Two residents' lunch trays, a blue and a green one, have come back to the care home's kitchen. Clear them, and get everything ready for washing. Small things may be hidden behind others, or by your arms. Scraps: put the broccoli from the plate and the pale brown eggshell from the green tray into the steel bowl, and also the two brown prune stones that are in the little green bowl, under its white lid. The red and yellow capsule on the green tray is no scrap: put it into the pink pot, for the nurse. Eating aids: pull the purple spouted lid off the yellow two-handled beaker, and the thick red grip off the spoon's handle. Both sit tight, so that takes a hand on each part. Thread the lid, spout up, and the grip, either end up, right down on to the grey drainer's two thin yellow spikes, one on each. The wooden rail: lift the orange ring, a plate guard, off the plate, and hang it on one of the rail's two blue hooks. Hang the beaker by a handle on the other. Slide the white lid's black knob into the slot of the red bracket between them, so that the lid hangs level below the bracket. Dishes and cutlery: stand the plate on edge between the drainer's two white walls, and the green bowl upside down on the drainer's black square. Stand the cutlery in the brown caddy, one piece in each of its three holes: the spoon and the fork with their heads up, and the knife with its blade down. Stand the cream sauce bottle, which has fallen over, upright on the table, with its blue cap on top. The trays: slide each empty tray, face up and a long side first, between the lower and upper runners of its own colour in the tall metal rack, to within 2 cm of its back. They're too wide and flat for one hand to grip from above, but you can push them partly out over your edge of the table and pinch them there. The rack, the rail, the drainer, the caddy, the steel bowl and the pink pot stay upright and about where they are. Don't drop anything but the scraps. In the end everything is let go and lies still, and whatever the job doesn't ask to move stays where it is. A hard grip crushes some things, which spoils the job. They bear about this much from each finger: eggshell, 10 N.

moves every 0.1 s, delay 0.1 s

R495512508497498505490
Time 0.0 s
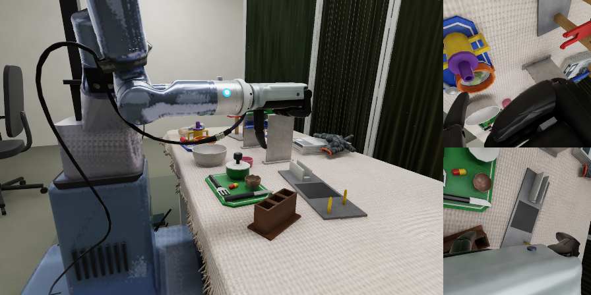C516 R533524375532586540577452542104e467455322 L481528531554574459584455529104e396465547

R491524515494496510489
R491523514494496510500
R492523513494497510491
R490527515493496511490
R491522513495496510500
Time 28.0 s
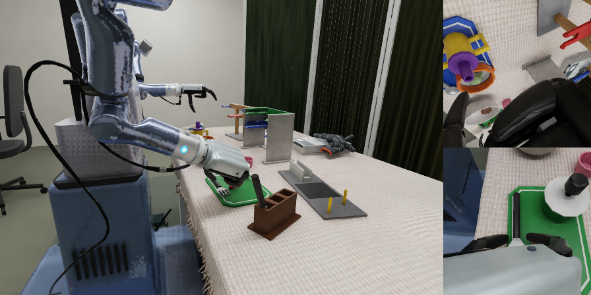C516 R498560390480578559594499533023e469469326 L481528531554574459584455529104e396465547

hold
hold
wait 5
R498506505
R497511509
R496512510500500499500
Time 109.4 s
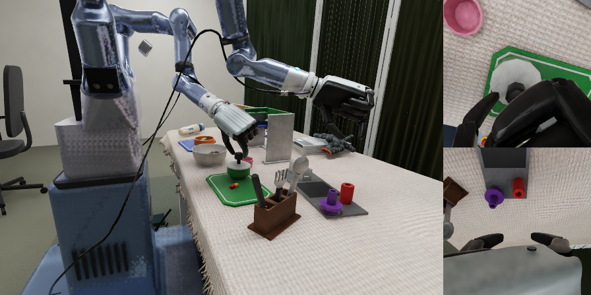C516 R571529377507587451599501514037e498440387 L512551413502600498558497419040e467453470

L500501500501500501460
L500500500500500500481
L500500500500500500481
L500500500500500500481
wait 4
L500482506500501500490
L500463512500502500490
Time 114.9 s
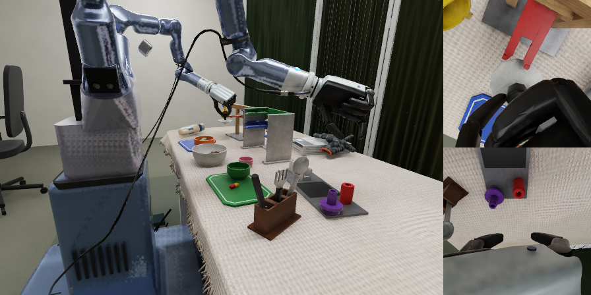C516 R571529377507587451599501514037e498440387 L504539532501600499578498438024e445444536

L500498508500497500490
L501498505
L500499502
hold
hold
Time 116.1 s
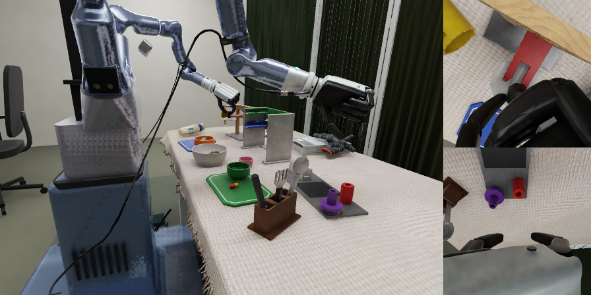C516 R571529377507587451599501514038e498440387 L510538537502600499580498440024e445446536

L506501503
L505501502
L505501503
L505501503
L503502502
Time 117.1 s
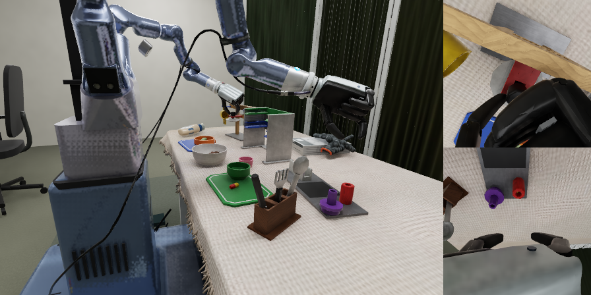C516 R571529377507587451599501514038e498440387 L514539539502600499580498440024e446450535

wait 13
L500500500499500500522
L500500500499500500522
L500500500500500500515
L500500500500500500505
hold
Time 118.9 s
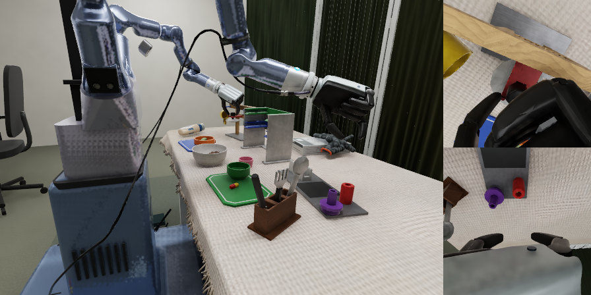C516 R571529377507587451599501514038e498440387 L514539539502600499580498440035e446449535

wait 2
L500485500
L500471500
L492478489499504501514
L481494477498508503514
L482503480498507503508
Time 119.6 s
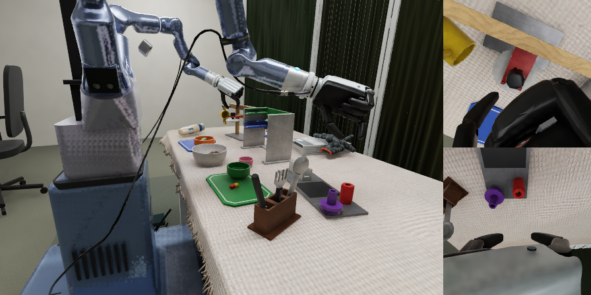C516 R571529377507587451599501514038e498440387 L510532534499600497577498436045e446443535

L486507482498506502517
L482513478498508503516
L477518473497509505508
L486511484499505503500
L486511484499506502517
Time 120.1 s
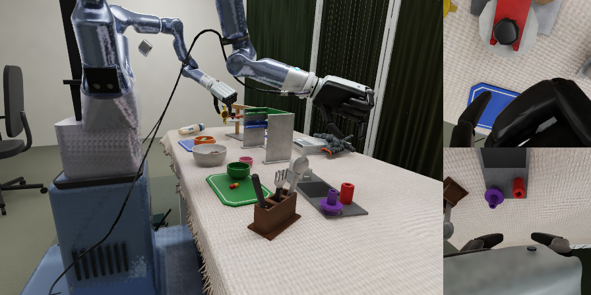C516 R571529377507587451599501514038e498440387 L502537524494600494569500427058e447444534

L483513479498508503517
L478517474497509504509
L487511484498505502500
L486511483498505503516
L483514479498507503516
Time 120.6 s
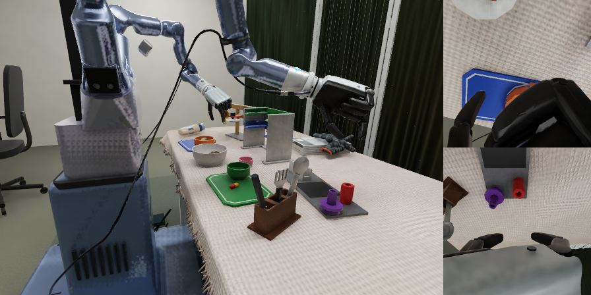C516 R571529377507587451599501514038e498440387 L495543515489599492560500420079e449447533

L479516475498509504508
L486510484499506503500
L489508487499505502516
L490508487499504502516
L489508487499504502508
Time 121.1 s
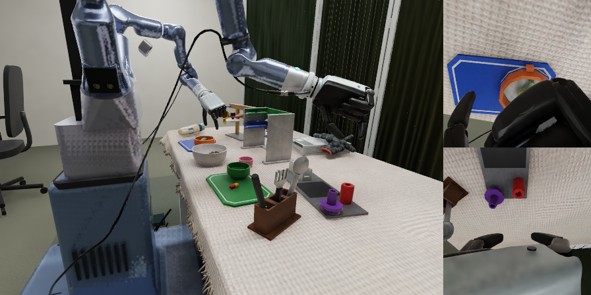C516 R571529377507587451599501514038e498440387 L488549505483598490550500413098e450451531

L492507490499504501500
L493506491499503501500
L494505494499502501500
L494504495
L495504495500502501500
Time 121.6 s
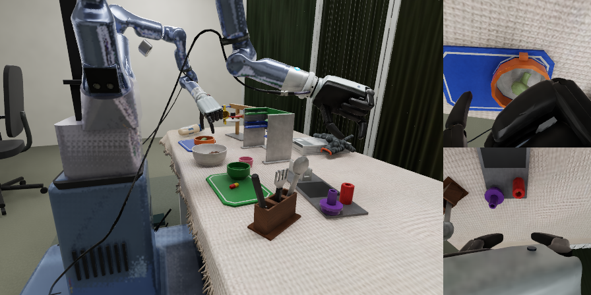C516 R571529377507587451599501514038e498440387 L485551502482598490546499411099e451453530

L495504495
L495504495500502501500
L496503496
L498501498
hold
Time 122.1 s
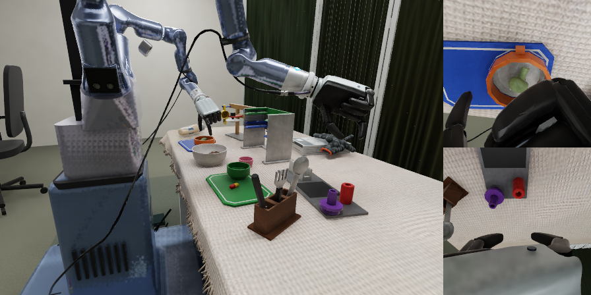C516 R571529377507587451599501514038e498440387 L483552500481598490545499410099e451455530

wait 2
L498508500
L497513500
L496514499
L499507499
L500506500
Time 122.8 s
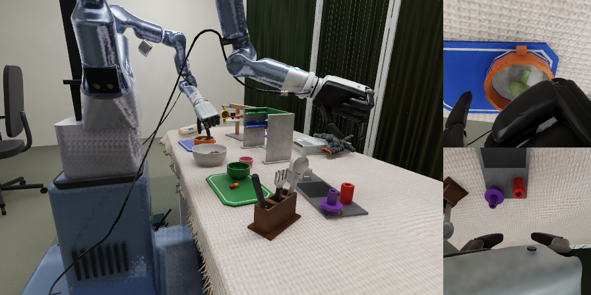C516 R571529377507587451599501514038e498440387 L482557500480597490544500410099e451458530

L501506500
L499507499
L499507499
L499507500
L500507500
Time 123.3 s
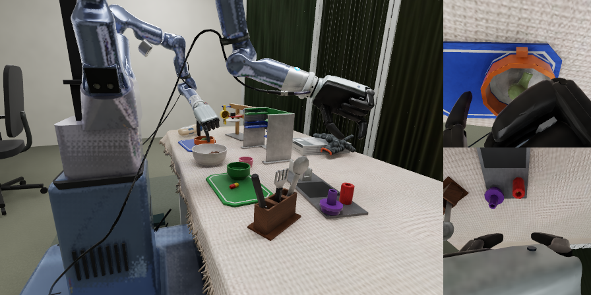C516 R571529377507587451599501514038e498440387 L481560499480598490544500410099e450461530

L501504500500500500468
L501501500500500501468
L501500500500500500488
L500500500500500500488
L500500500500500500488
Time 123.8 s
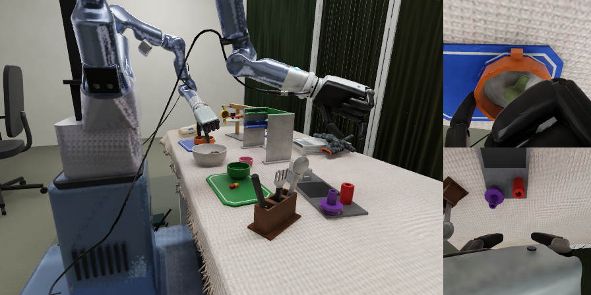C516 R571529377507587451599501514038e498440387 L481561499480597490544500410087e450460530

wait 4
L500493500
L500485500
L503469501501501498490
L504458502503501496490
L510468504507502491490
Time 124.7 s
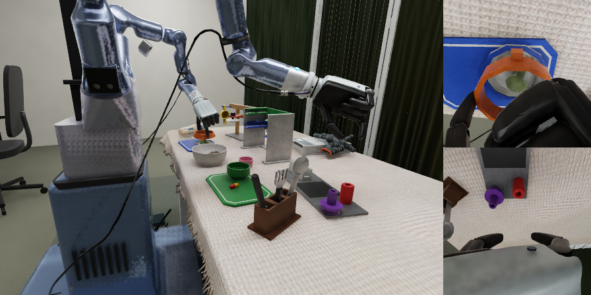C516 R571529377507587451599501514038e498440387 L482550499483598492543500410087e451453530

L513482505510502487490
L514491505511502486490
L516494505511502486490
L515496505511502486490
L515496504511502486490
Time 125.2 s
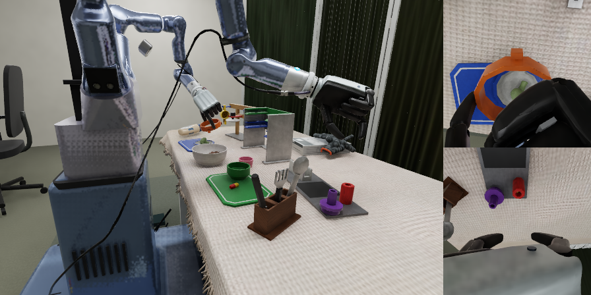C516 R571529377507587451599501514038e498440387 L490544502510599513539508408087e451442530

L515496504510501486490
L515497505510501486490
L514497505510501486490
L514497505510502486490
L513498504510502487490
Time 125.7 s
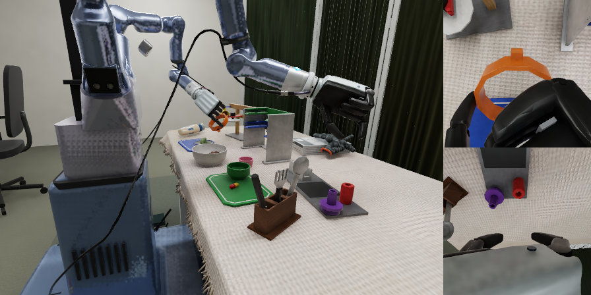C516 R571529377507587451599501514038e498440387 L498542505537587531538517409087e449443532

L514498504511501487490
L514497504510501486490
L514497505510502486490
L514497505510502486490
L515497505510502486490
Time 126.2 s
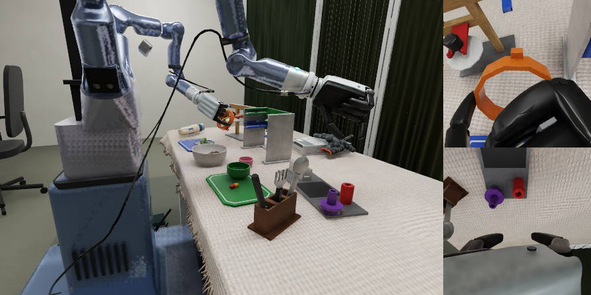C516 R571529377507587451599501514038e498440387 L505540507560566545539525411087e448449533

L515498505510502486490
L515497505511502485490
L509498503506501492490
L508499502504500493490
L511497503507501490490e494514502
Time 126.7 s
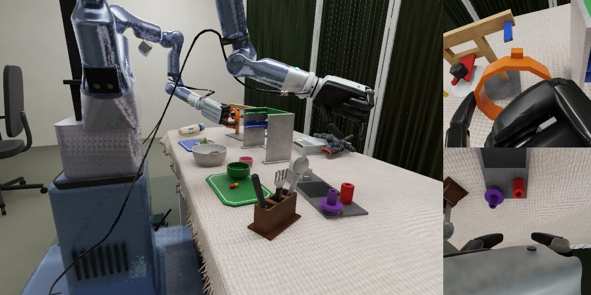C516 R571529377507587451599501514038e498440387 L511539509574543552542531415087e447457533

L509499503506501491490e494514502
L505499502503501495490
L504498501503501496490
L506497501504501494490
L506498502504501494490
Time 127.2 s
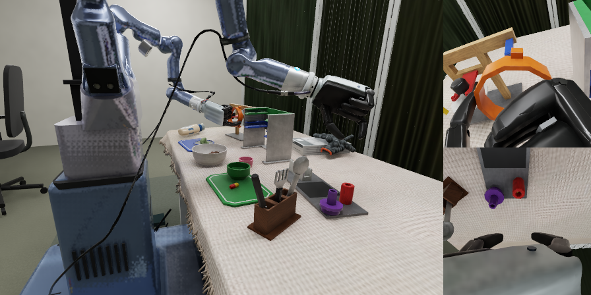C516 R571529377507587451599501514038e498440387 L515538511579529554544534417087e445463533

L506499502505501494490
L506498502504501494490
L504499501502500497490
hold
hold
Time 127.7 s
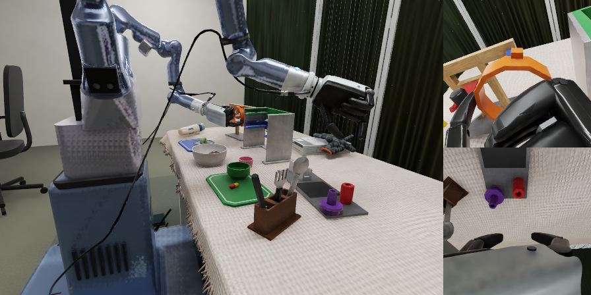C516 R571529377507587451599501514038e498440387 L517538512581522554545535418087e445466533

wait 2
L507500503
L514500507
L518499510500501499490
L517499509
L516500508
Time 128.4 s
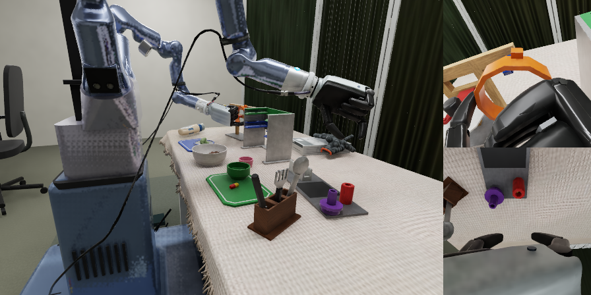C516 R571529377507587451599501514038e498440387 L523538515581522554546534418087e446467531

L514500506
L510500505
L507503503
L505506502
L504506502
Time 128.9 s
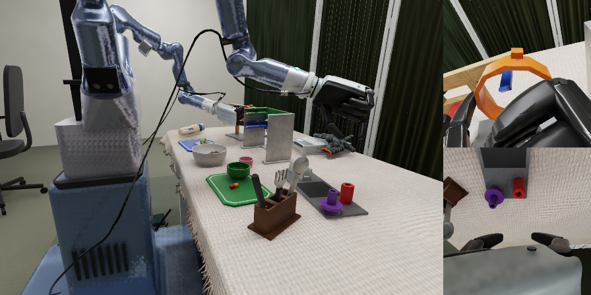C516 R571529377507587451599501514038e498440387 L529538518582521554545534417087e447469530

L502504502
L500505501
L499507501
L499508501
L499506500
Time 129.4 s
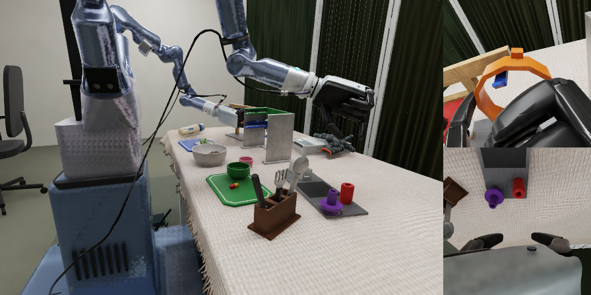C516 R571529377507587451599501514038e498440387 L529541518582521554545534418087e446472529

L499503500
hold
hold
hold
L499501500500500500517
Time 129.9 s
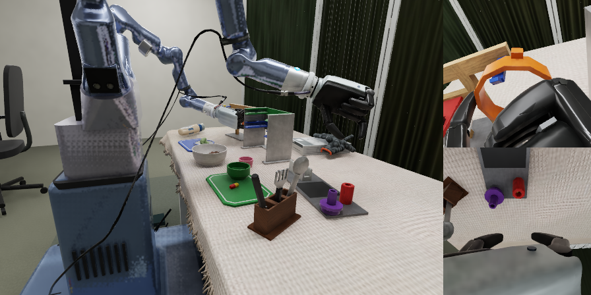C516 R571529377507587451599501514038e498440387 L529542518582521554545534418087e446473528

L500501500500500499517
L500501500500500500508
hold
hold
hold
